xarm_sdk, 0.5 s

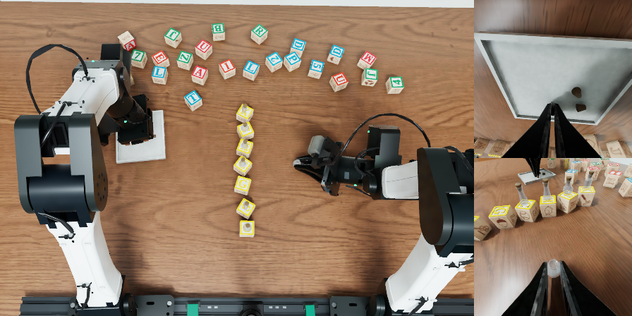R 313 -112 23, 28 85 -44, 95 -33 -3, 17. L 382 231 18, -2 -21 -98, 99 14 -5, 7. Camera 20 42 877, 34 -1 -94, 0 -100 2
right.set_servo_cartesian([313.5, -112.0, 22.9, -175.6, -63.9, 67.1])
right.set_gripper_position(153)
left.set_servo_cartesian([382.3, 231.4, 18.3, -176.9, 11.7, 98.8])
left.set_gripper_position(65)

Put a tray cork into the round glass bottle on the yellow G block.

right.set_servo_cartesian([317.4, -111.9, 31.2, -178.6, -64.6, 69.8])
right.set_gripper_position(116)
left.set_servo_cartesian([390.9, 231.3, 33.3, -179.4, 11.5, 97.8])
left.set_gripper_position(29)
